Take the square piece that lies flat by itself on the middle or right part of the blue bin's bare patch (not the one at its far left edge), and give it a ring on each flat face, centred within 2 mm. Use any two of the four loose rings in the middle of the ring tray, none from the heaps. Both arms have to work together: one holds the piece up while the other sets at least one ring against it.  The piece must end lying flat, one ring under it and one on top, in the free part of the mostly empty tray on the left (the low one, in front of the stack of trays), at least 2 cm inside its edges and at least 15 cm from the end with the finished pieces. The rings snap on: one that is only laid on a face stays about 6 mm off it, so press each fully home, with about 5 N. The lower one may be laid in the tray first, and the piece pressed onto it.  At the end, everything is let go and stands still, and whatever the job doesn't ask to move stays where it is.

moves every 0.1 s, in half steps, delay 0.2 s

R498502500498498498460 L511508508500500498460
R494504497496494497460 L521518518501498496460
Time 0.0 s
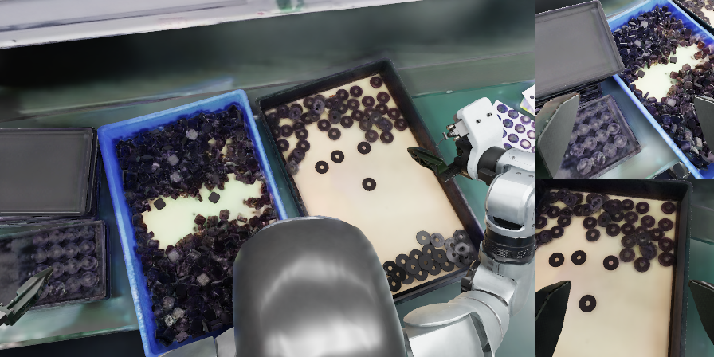C570 R570650326458565564586507550082e583640264 L423624272531556577593497465082e440615209

R490508496497492495471 L540534529499500494461
R487508496497490493490 L553546537497502491480
R485510493497490493500e511488494 L560554541495502491492
R487506496497492495500e514486492 L544540526495502493500
R485506495499492496500 L545540524495504495500
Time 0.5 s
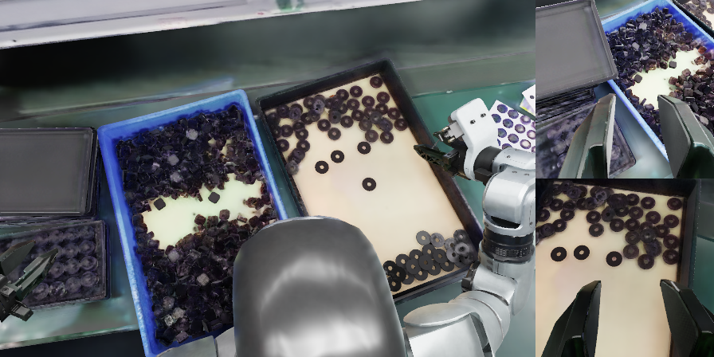C570 R568652326457568560584506554040e583639263 L429631278531555577594494467029e440618209

R479510494498492498500 L546546530494504497500
R479516492497490495500 L559554536494506497500
R483512495499492496500 L545540524494506499500
R485512495497492495500 L549536524496506499500
R483514495499492496500 L552538529496508499500
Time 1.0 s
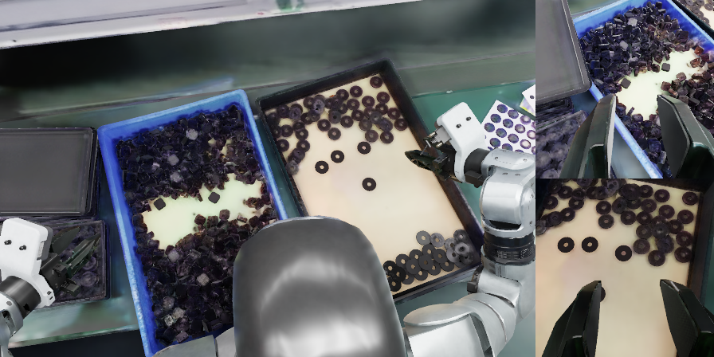C570 R565654324456571556581505558040e584638263 L439641284534557575593491465029e439623211

R481518493497492493500 L567546538496510499500
R487510496499494496500 L549534524496508499500
R487512496499494496500 L553530523498508500500
R487514496499494496500 L558532528498508500500
R483518495497492493500 L575536535498510500500
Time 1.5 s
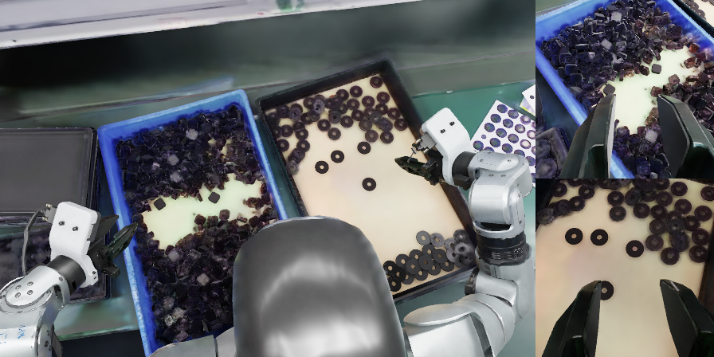C570 R562658323455573551578504562040e584639262 L447649290535560572592490463029e437625215

R489512496499494494500 L555528522498508500500
R490514496499494496500 L558528518496506497500e487490526
R488514498499492494500 L561530523496504499500e486486536
R486520498499490494500 L580532530496506499500
R492514499499494494500 L558522518
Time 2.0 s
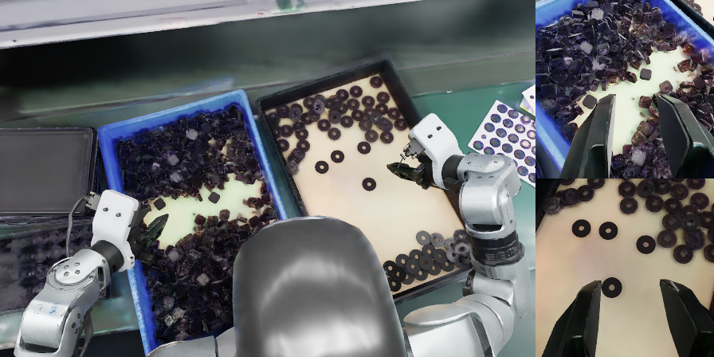C570 R558661321454576547575504566040e583640262 L460655296537561569591491459029e435625222

R492516501499494494500 L555534509488502502500
R490522496497494493500 L557544512480500509500
R492522499499494494500 L559542512480502511500
R488526498497492493500 L538552502469504515500
R488532498495490491500e502498500 L525558498462508522500
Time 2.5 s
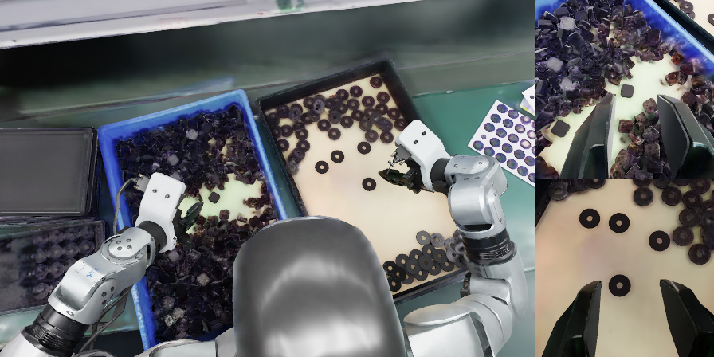C570 R556666320455578542571503571040e582640262 L472659304536565567590495457029e433623237

R489538496495488491500 L513558506457516529500
R485538495495486491500 L505562505454520531500
R486538498495486493500 L492558509457518529500
R488538498495486493500 L486552512461514528500
R494526501497490495500 L484540509470508521500
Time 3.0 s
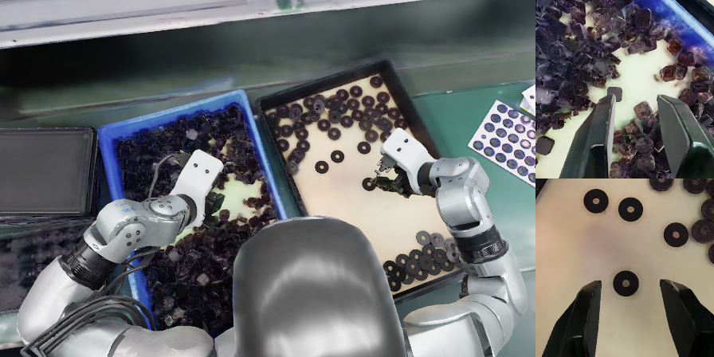C570 R553674319457583535565502576040e582641262 L478668308530584545585497448029e436627256

R497518504499492494500 L482530509479504519500
R499512506501494494500 L483522507483502515500
R499510506501494496500 L488514512487502514500
R501506506 L488510512490502510500
R501504506501496496500 L492506511494502509500e509478520
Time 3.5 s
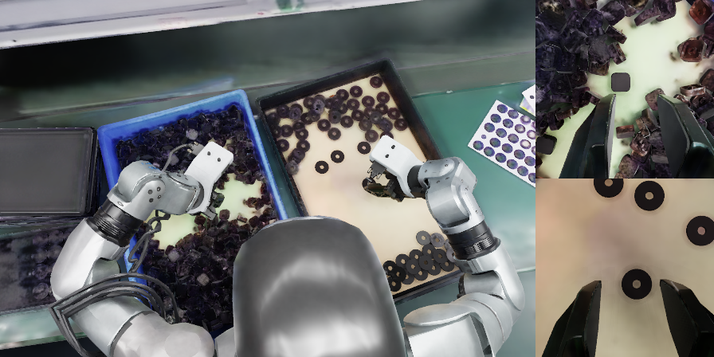C570 R552679318457586529560503580040e581641263 L476676309521594526584497445029e442628267

R501502506 L492502511497500508500e506476515
R499502506501496496500 L496502510497500508500
R501502506501496496500 L499504506493500505500
R501502506501494496500 L498500510495502505500
R503500505 L496496510
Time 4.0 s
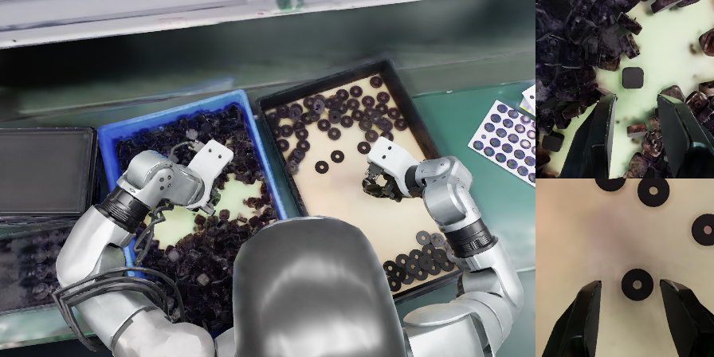C570 R552681318458587527557503582040e581641264 L474680309515597520584498445029e444626270

R505496505 L496492511
R503494507 L500488510
R503494507 L502486511
R503494507 L504486511
R503496505 L504486511
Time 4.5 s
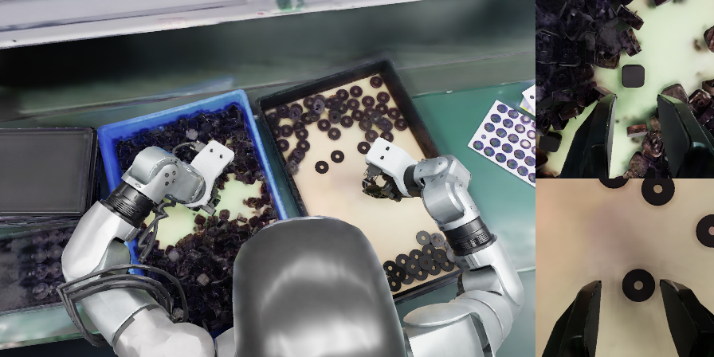C570 R552681318458587526556502583040e581641264 L473681309514598517584497446029e445626272

R501496504 L503490509
R502498502 L503494505
L502496502
hold
hold
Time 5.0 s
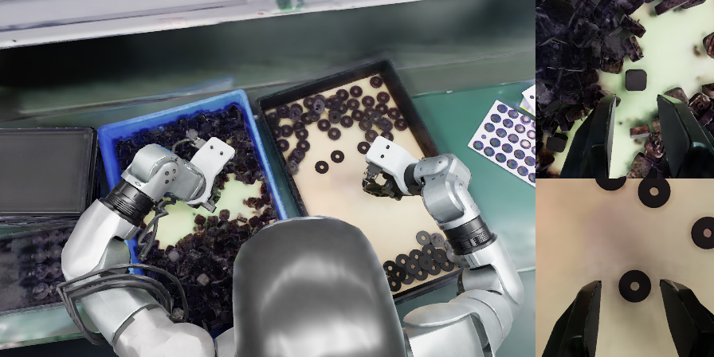C570 R552681319458587527556501583040e581641264 L474679310514597519584499445029e445625272

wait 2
R502504500 L500502500
R506506503 L502506500
R508518503 L506514503500502500500
R508526503 L508520503498504500500
R504522503 L502518502
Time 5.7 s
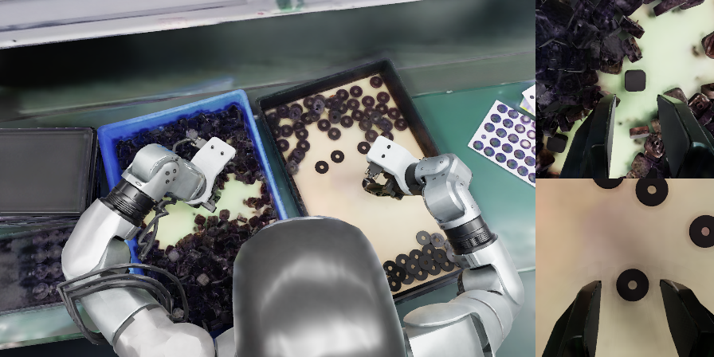C570 R553682319458587527556501583040e581641264 L475679311514597519583499444029e446626272

R498522500 L498522500
R496522497 L498524500e500496500
R494524497 L500526500e500494502
R496518497 L496518497
R494514497 L500516498
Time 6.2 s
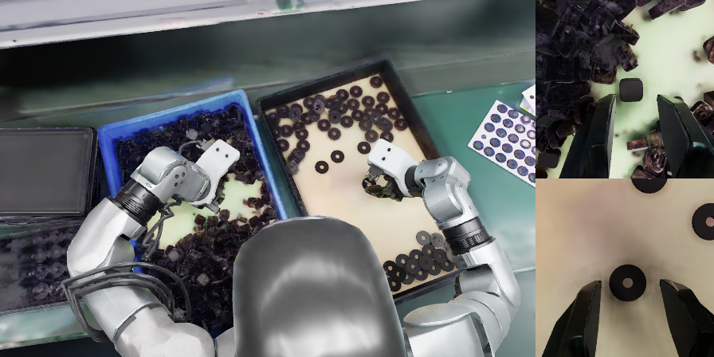C570 R554686319459587527556501583040e580642264 L475683311513597519582500443029e447626273

R494510497 L498512500
R494510497 L498514500
R494510497 L498516500
R494508497 L498516500
R494506497 L498514500
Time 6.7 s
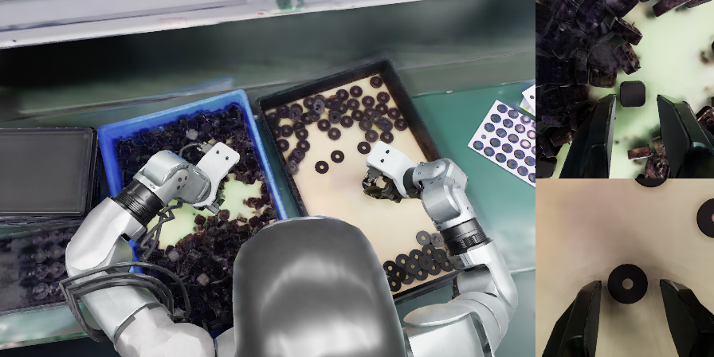C570 R554688319459587527556501583040e580643263 L475686311514597518582499443029e447626273

R494504497 L498510500
R494504497 L496508497
R496504497 L496506497
R496504497 L496506497
R496504497 L496506497
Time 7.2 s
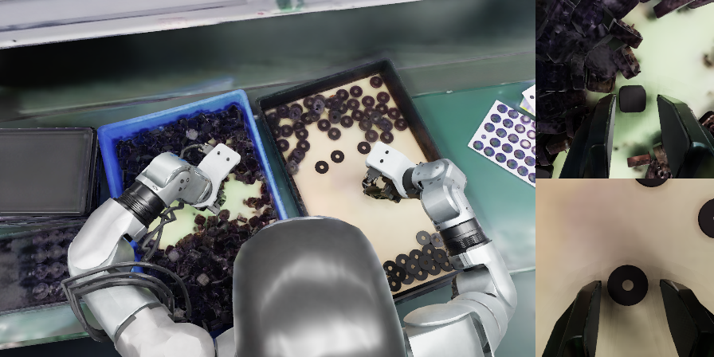C570 R554688320459587527556501583040e580643263 L476687311515597518582498443029e447627273

R498504498 L496504497
R499504496 L497504495
R501502496 L497504495
R501502496 L498502498
R501502496 L498502498
R500502498 L498502498
L496500497
L496496499
R501502496498502500460 L496494499500500502471
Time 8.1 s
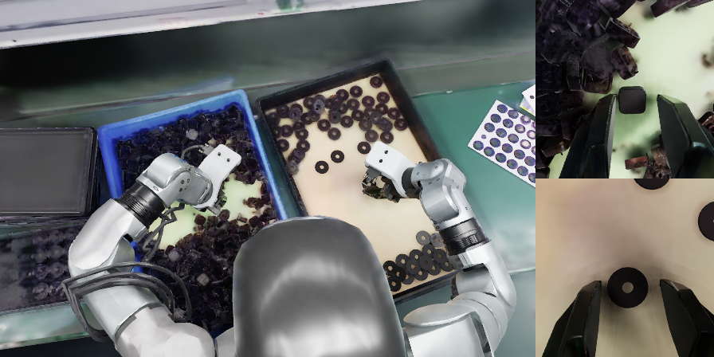C570 R554688320458587527556500583040e580643264 L476687311515597518582498443029e447627273

R501502496498502500460 L496496499500500502471
R499502496498500500474 L501496504502500498482
R499500496500500500474 L501494504502500498482
R499500496500500500474 L501494504502500498482
L501496504
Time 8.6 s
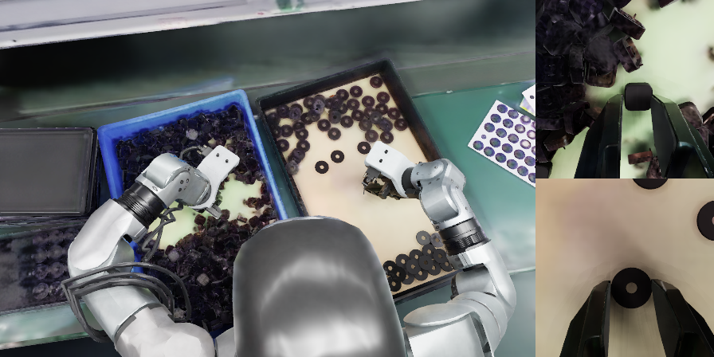C570 R554688320459587528556500583027e580643263 L475688310514598517582498443018e447627273

L501496504
L501496504
L501496504
L502498502
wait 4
R500498500 L502494500
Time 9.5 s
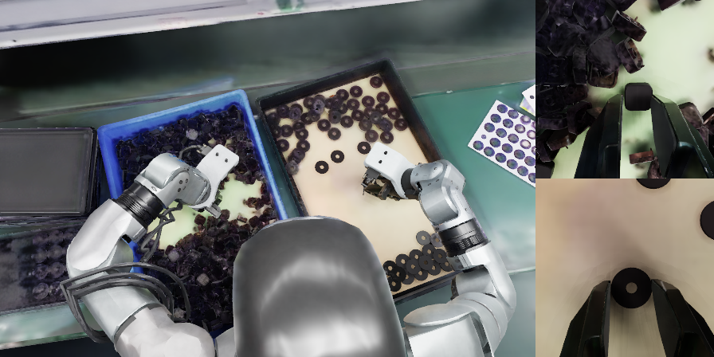C570 R553688319459587528556500583027e580643263 L475687311514597518582499443018e446626272

R500492500 L502488500
R500480500500500510490 L502470498499502492490
R500468502503500519490 L504456499499504482490
R497450508508500534490 L511438498497506467490
R494436513513500541490 L520428499497508459490
R494428513514500547490 L528426503497508455490
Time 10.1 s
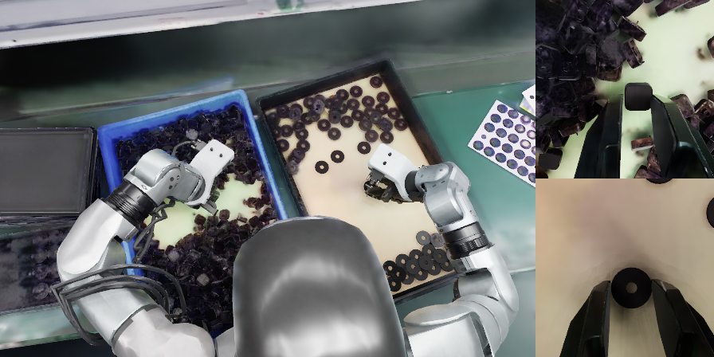C570 R554686317452584526557507582027e581643261 L475680311523596517581491443018e444623271

R494424511514500547490 L538426504500508453490
R492424509514500549490 L550432506500506453490
R490426509514500549490 L555436509500506453490
R489428506514500549490 L563444511498506451490
R489428504514502549490 L569446510498506451490
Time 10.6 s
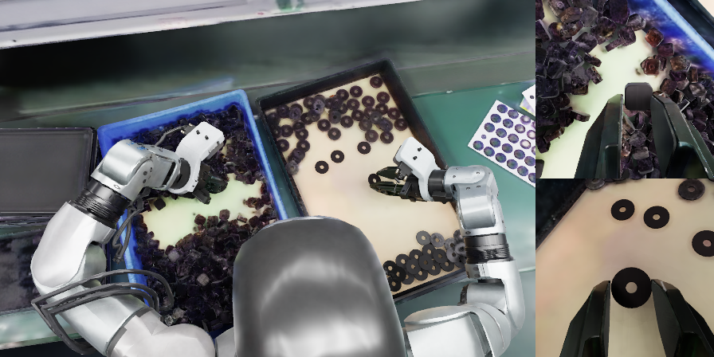C570 R552674317427562530553522582027e582643257 L482665312554583515571465439018e442618269

R489428502514502549490 L575450511498506451490
R488426502514502549490e506498489 L576456509496506451490
R486428500514500547490e506496489 L578460509497506449490
R484428499514500547490 L578462509498504449490
R480428499514502549490 L578462509498504451490
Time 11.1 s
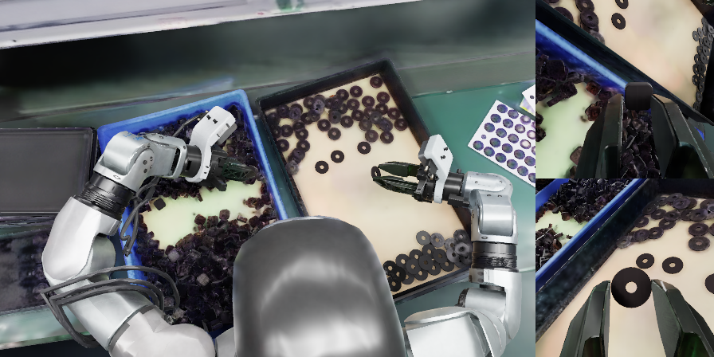C570 R550662316412532534545535582027e581645255 L497655314580560510552442437018e444621272

R482428499514502549490 L578462509498506451490
R478430496514502549490 L580462509498506451490e535548518
R476432498514500547490 L576466509498504451490e540552515
R484450499513500533490e497502493 L547474508499502467490
R484456501511500528490e501500496 L537476510501500472490
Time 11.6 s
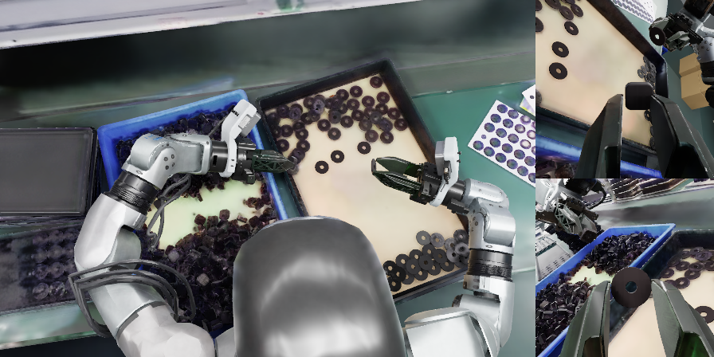C570 R545651315407498537533544584027e579648253 L515649315596528506525426438018e450628275

R480460501510500526490 L540480505500502474490
R477460502509502530490 L546480502499504471490
R484468501509500520490 L530486501499502480490
R488470502509500520490 L524488500499502480490
R487474504509500520490 L523488498500502478490
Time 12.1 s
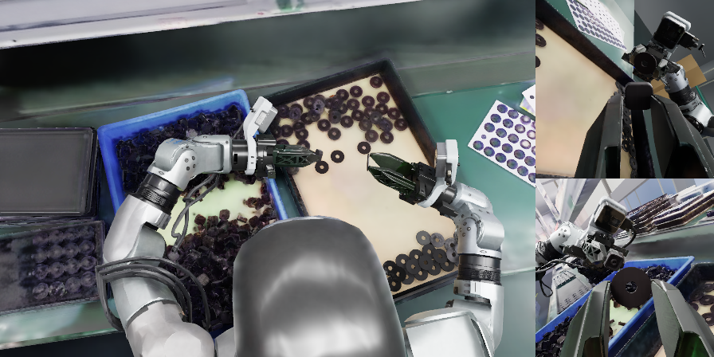C570 R542645314410479538525547585027e576650251 L523644316599510505511423437018e455634277

R485472504508500522490 L525488498500504478490
R489476504509500518490 L520490499499502482490
R491478505508500515490 L516492499498502486490
R493480505508500514490 L515494496500502488490
R493480503507500517490 L513492496500504486490
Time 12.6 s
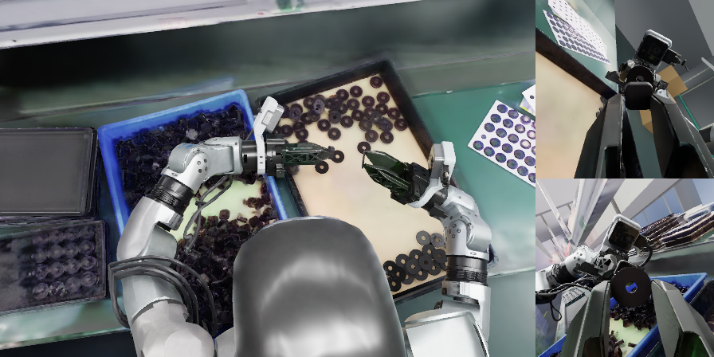C570 R539643315413468538520548585027e573652251 L527643317600497504500422438018e459636277

R491480503509500520490e495502503 L515492494499504482490
R491480503509500520490e495502505 L513494496497504481490
R495482503508500514490 L511498496498504488490
R499486504505502509490 L505500497499502494490
R497486504505500505490 L505502495
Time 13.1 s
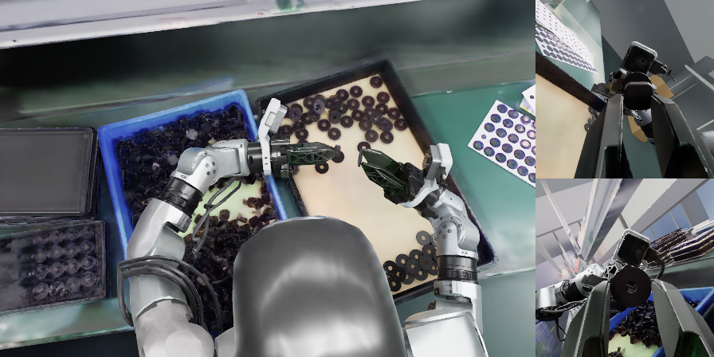C570 R538641315417458537515548586027e572653252 L529641317599486503491422438018e461638277

R497486504 L505500493
R497488504 L505500493
R500486502 L505500495
R500490502 L503500496
R500494502
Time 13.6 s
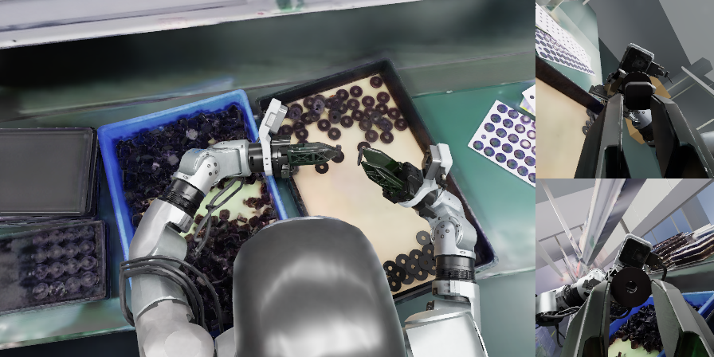C570 R538641315418457537514547587027e571653252 L529641316599485503490422438018e461639277

R500496502
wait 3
R496502501
R491504505
R487506506
R485510506
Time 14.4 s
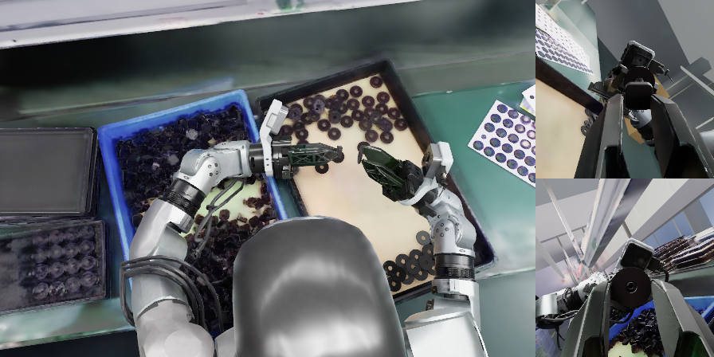C570 R538640315418455536514546588027e571653252 L530641316599485502490422438018e461639277

R489510504
R493508503
R496506501
R496504499
R496504499
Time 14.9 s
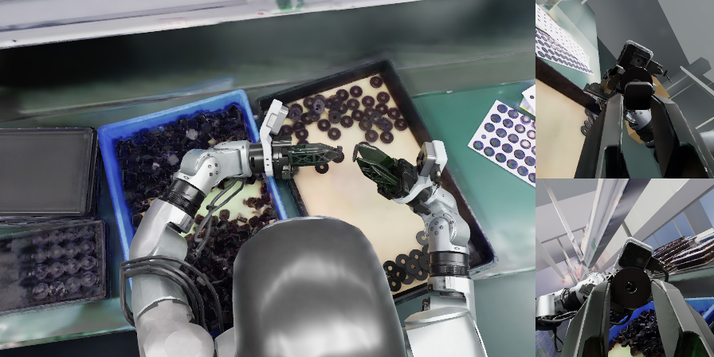C570 R536640316418455536514546588027e570654253 L530641316599485502490422438018e461639277

R498504500
hold
hold
hold
hold
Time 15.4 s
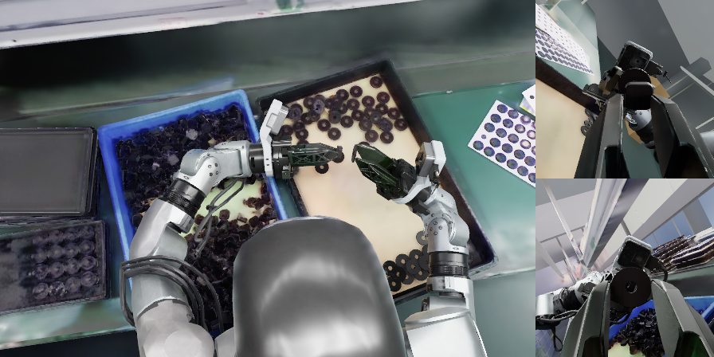C570 R536641316418456536514546588027e570654253 L530641316599485502490422438018e461639277

R496500499
R492498501
R488498500
R486498502
R484500501
R483500503
R481498503
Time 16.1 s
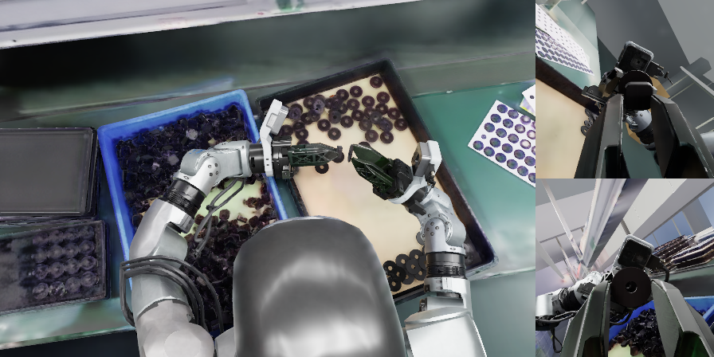C570 R534641316418456537514547587027e569654253 L530641316599485502490422438018e461639277

R481498503
R485498504
R483498503
R481498503
R485498504
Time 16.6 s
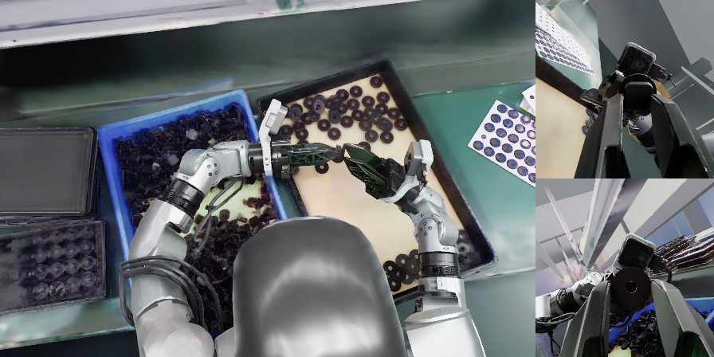C570 R531641317418455536514546588027e568655253 L529641316599485503490422438018e461639277

R486498502
R490498500
R492498501
R492498501 L502500498
R492498501
R494498499 L503500496
R494498499 L505500497
